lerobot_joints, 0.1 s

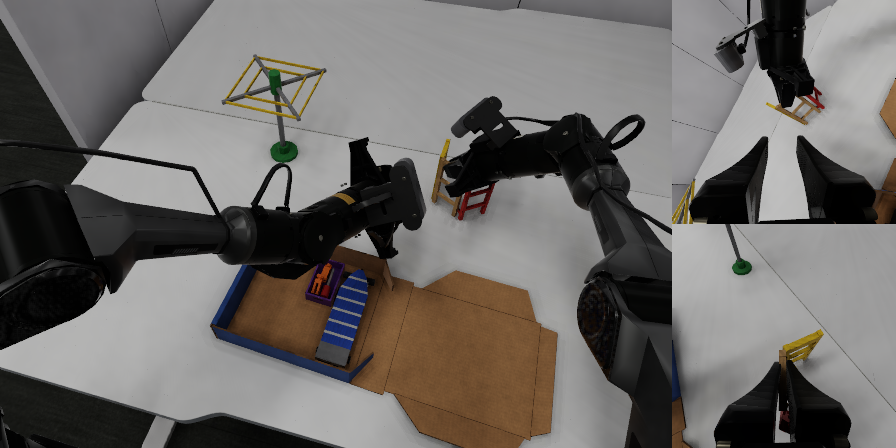R joints 7 142 -122 41 52 -68, 573 -112 112, 37 59 -72, 85 -53 0, 7. L joints -41 119 -75 -41 -21 82, 465 -39 167, 82 -42 -40, -56 -42 -71, 31. Camera 5 -61 689, 57 15 -81, 25 -97 0
{"right_j1.pos": 6.9, "right_j2.pos": 141.7, "right_j3.pos": -122.2, "right_j4.pos": 40.8, "right_j5.pos": 52.1, "right_j6.pos": -68.3, "right_grip.pos": 7, "left_j1.pos": -41.0, "left_j2.pos": 118.9, "left_j3.pos": -74.6, "left_j4.pos": -40.7, "left_j5.pos": -20.7, "left_j6.pos": 82.0, "left_grip.pos": 31}

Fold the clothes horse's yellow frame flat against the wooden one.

{"right_j1.pos": 6.6, "right_j2.pos": 143.5, "right_j3.pos": -123.1, "right_j4.pos": 42.5, "right_j5.pos": 53.1, "right_j6.pos": -71.3, "right_grip.pos": 0, "left_j1.pos": -44.4, "left_j2.pos": 124.0, "left_j3.pos": -78.1, "left_j4.pos": -50.0, "left_j5.pos": -31.7, "left_j6.pos": 97.5, "left_grip.pos": 31}
